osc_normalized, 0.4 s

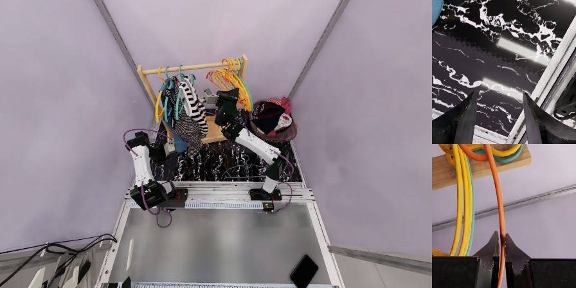R 394 -80 515, 96 -21 19, -22 -15 96, 5. L 173 333 179, 24 -43 -87, -92 -38 -7, 45. Camera -180 12 952, 52 1 -86, 1 -100 -1

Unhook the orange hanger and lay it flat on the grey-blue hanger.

[-0.169, -0.028, -0.271, -0.186, 0.240, 0.032, 1.00, 0.000, 0.000, 0.000, 0.000, 0.000, 0.000, -0.04]
